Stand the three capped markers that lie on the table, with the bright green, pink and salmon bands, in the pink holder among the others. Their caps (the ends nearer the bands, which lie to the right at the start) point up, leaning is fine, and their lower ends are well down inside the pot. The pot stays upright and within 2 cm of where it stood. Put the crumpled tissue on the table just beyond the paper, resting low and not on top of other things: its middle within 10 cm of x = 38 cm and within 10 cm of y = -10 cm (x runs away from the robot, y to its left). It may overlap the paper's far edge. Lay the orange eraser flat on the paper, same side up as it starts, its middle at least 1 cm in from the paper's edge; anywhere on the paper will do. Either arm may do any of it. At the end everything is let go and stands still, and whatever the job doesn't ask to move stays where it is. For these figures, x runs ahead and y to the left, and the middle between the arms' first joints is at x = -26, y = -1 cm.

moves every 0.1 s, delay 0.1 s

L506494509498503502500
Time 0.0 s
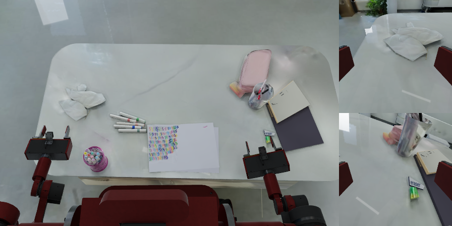C565 R594803360498536593595472513092e617787216 L384804375499537593600502500092e382798232

R499497501 L514486517496507504500
R499497501 L521478526494510506500
R500498501 L525475532492512508500
L525472535492513508500
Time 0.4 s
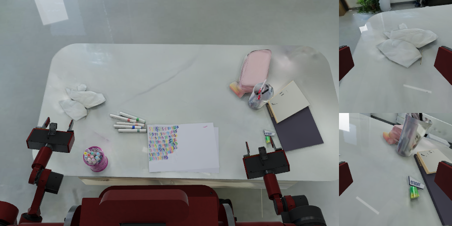C565 R594803360498536593595472513092e617787216 L389799384506545589599509489092e373799248

L525471535493513508500
L525471535492513508500
L525471534492513508500
L525470534493513508500
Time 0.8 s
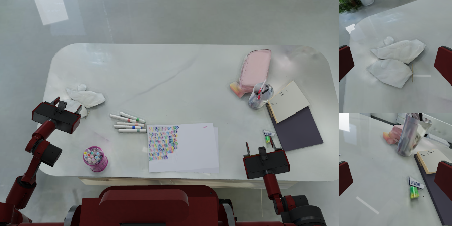C565 R594803360498536593595472513092e617787216 L400788398516558580593518468092e361793283

L525472533493512508500
L520477526494510506500
L515481519496508505500
L508489510498504503500
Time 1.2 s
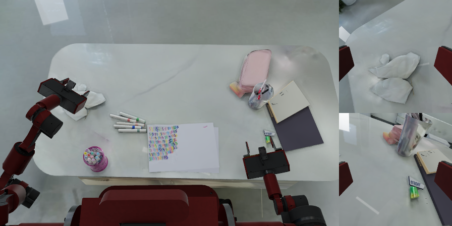C565 R594803360498536593595472513092e617787216 L409778411522568570585523452092e358780310

L504496502
L502500499
L502499499
L502499499
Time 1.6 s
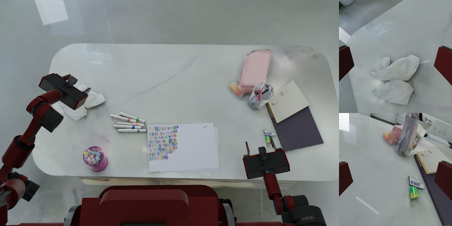C565 R594803360498536593595472513092e617787216 L410777413522569569583524450092e359777315

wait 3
L501502501e501500501
L504509504498502503500e503498504
L507517508495506506500e507495510
L510524512493508508500e510492515
L512529513492510509500e512489518
L513533513490513510500e513487521
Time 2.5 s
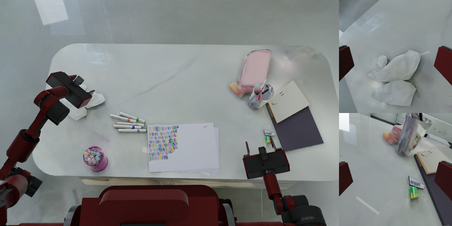C565 R594803360498536593595472513092e617787216 L413786416521577560575527440092e362775319

L513535513489514511500e516484524
L512534511489514511500e517482525
L510532508488515511500e518479525
L508530506487516510500e519477525
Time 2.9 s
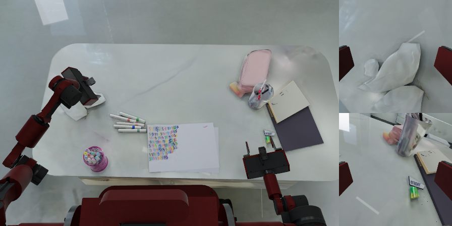C565 R594803360498536593595472513092e617787216 L418803421518589541555526420092e368768329

L507526503487515508500e519477524
L505521501488514507500e518476521
L503517499489514506500e516477519
L502513498490512504500e514478516
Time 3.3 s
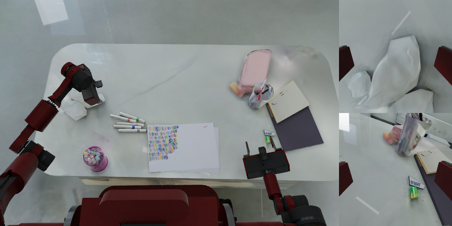C565 R594803360498536593595472513092e617787216 L420814422513597519532514406092e376758339

L500510497492510503500e512481513
L499506497494508502500e510485510
L499504497495505501500e508488508
L500501498497503501500e506492505
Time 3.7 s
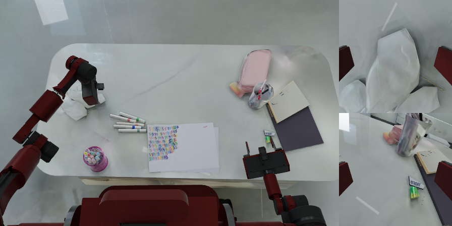C565 R594803360498536593595472513092e617787216 L420819420511599505517503402092e380751344

Le503497502
hold
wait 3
L499503501
L498506501
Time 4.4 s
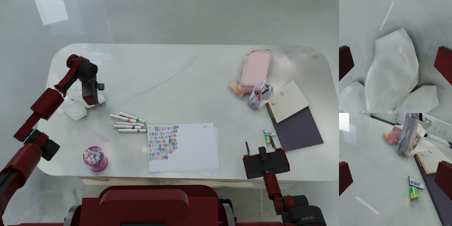C565 R594803360498536593595472513092e617787216 L420819420511599503516502401092e382749345

L498506500500499500500
L498506500
L498505500
L500505500
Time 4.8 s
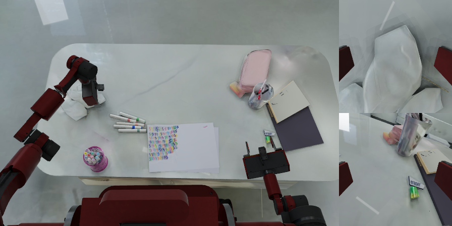C565 R594803360498536593595472513092e617787216 L419821420511599504516502401092e382750345

L500505500
L500504499
L500503500
L500503500
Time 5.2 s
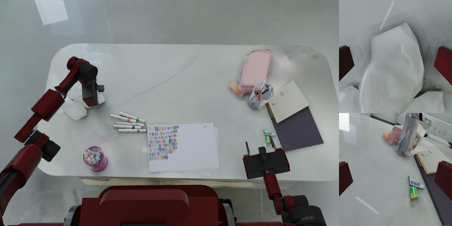C565 R594803360498536593595472513092e617787216 L419823420511599504516502401092e382750345

L500503500
L500503500
L500503500
L500503500
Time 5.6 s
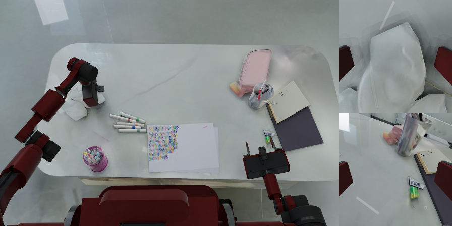C565 R594803360498536593595472513092e617787216 L419824420511599504516502401092e382751345

L500503500
L500503500
L500503500
L500503500
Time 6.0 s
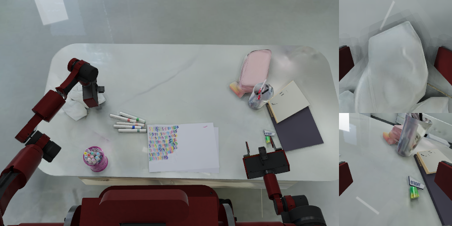C565 R594803360498536593595472513092e617787216 L419826420511599504516502401092e383751344

L501503500
hold
L500500500500500500495
L500500500500500500495
